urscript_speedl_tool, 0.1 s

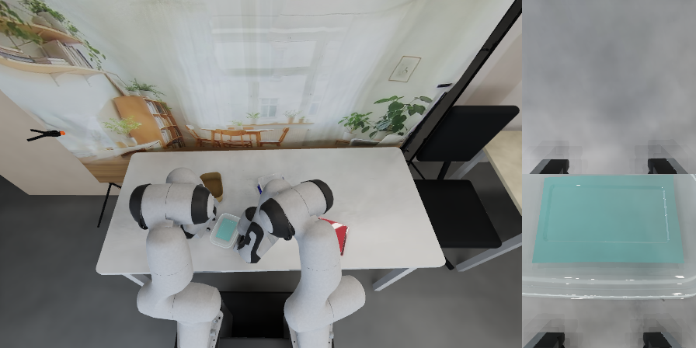R -99 1240 495, -22 97 8, 35 0 94, 48. L -260 1234 551, 23 97 -8, 35 0 94, 47. Camera 1255, -1 82 57, 100 1 0

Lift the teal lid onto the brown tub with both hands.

speedl(in_tool([0.000, 0.000, 0.000, 0.00, 0.00, 0.00]), a=5) # right
rq_move(91) # right
speedl(in_tool([0.000, 0.000, 0.000, 0.00, 0.00, 0.00]), a=5) # left
rq_move(98) # left
